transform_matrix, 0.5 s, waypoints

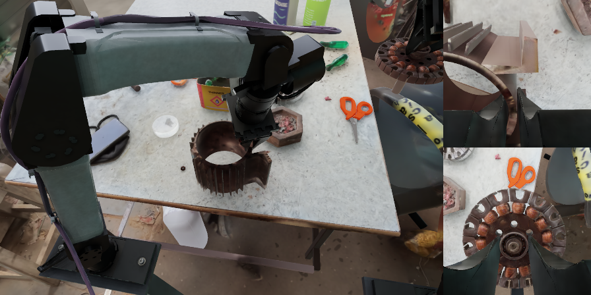R 369 -238 276, 61 12 -78, 19 -98 0, 30. L 243 42 119, 31 19 -93, 40 -91 -5, 9. Camera -86 6 564, 57 16 -81, 17 -98 -8
right matrix: 0.770 0.188 0.610 0.369 0.146 -0.982 0.118 -0.238 0.622 -0.002 -0.783 0.276; gripper: 0.030
left matrix: 0.859 0.404 0.314 0.243 0.361 -0.914 0.185 0.042 0.362 -0.046 -0.931 0.119; gripper: 0.009

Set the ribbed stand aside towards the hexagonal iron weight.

right matrix: 0.767 0.188 0.614 0.369 0.146 -0.982 0.119 -0.238 0.625 -0.002 -0.780 0.276; gripper: 0.000
left matrix: 0.905 0.018 0.425 0.238 0.025 -1.000 -0.009 -0.085 0.425 0.018 -0.905 0.138; gripper: 0.000
